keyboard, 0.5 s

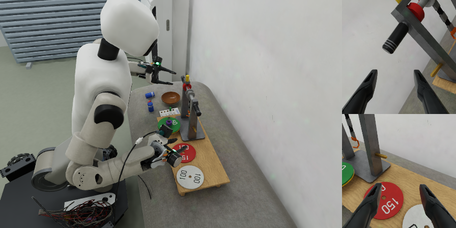R 29 624 557, 69 28 67, 69 0 -72, 46. L 5 584 916, 93 4 -36, -28 72 -63, 46. Camera 827, 0 66 75, 100 0 0

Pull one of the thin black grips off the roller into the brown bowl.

L> d15 r15 s9 i30 e10 l18
